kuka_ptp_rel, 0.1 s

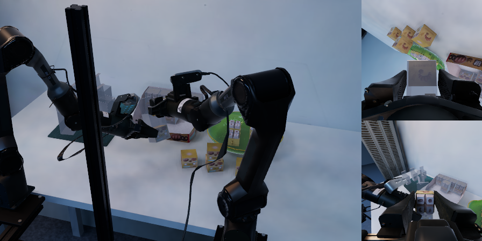R joints 40 76 -28 -12 -30 11, 271 -26 227, 64 72 -27, 73 -68 -7, 42. L joints -39 96 -25 21 -44 -41, 259 7 122, 49 -75 -44, 58 66 -47, 47. Camera -732 -358 803, 82 23 -52, 26 -96 0

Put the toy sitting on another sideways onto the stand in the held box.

R: PTP_REL {A1 0.02, A2 -0.09, A3 -0.52, A4 -0.23, A5 0.61, A6 0.29}
R: GRIP(31.9)
L: GRIP(36.6)
